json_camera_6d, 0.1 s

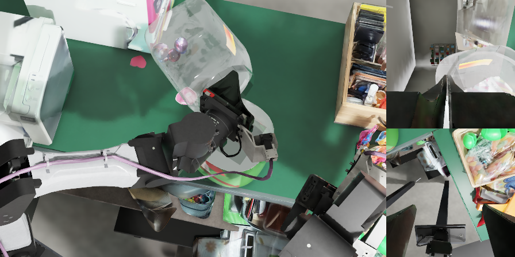R 215 171 1023, 29 -5 96, 84 50 -22, 87. L 77 -92 1170, 64 -66 39, -1 51 86, 1. Camera 1336, 0 -40 -92
{"right": {"position": [0.215, 0.171, 1.023], "rotation": [0.464, -0.866, -0.186, 0.839, 0.497, -0.223], "gripper": 0.087}, "left": {"position": [0.077, -0.092, 1.170], "rotation": [0.771, 0.552, -0.317, -0.007, 0.506, 0.863], "gripper": 0.001}}

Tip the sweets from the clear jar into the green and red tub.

{"right": {"position": [0.215, 0.171, 1.023], "rotation": [0.464, -0.866, -0.186, 0.839, 0.497, -0.223], "gripper": 0.087}, "left": {"position": [0.075, -0.090, 1.170], "rotation": [0.772, 0.562, -0.298, -0.021, 0.491, 0.871], "gripper": 0.000}}
